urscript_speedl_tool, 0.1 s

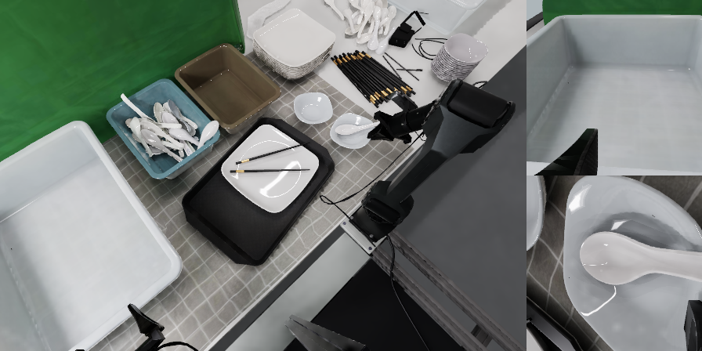R 336 725 466, -50 85 19, 81 53 -26, 2. L -283 581 -51, -68 18 71, 73 2 68, 100. Camera 774, 0 91 41, 100 0 0

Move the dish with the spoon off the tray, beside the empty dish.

speedl(in_tool([0.000, 0.000, 0.000, 0.00, 0.00, 0.00]), a=5) # right
rq_move(255) # right
speedl(in_tool([0.000, 0.000, 0.000, 0.00, 0.00, 0.00]), a=5) # left
rq_move(0) # left
